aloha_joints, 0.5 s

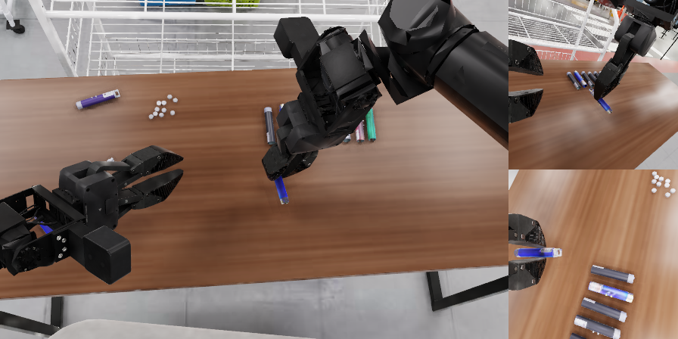R joints -69 -30 84 -64 -142 70 -46, 426 -103 94, -14 25 -96, 24 -93 -27, 13. L joints -39 65 -79 -121 -8 10 -9, 423 49 147, 48 -72 -50, -65 9 -75, 19. Camera 145 -10 901, 34 -6 -94, -6 -100 5
[-0.684, 1.131, -1.374, -2.106, -0.135, 0.171, -0.160, 0.19, -1.203, -0.521, 1.466, -1.111, -2.474, 1.220, -0.799, 0.13]

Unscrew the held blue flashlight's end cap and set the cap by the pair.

[-0.713, 1.107, -1.409, -2.101, -0.319, 0.158, -0.173, 0.20, -1.308, -0.461, 1.475, -1.201, -1.864, 1.328, -0.175, 0.00]
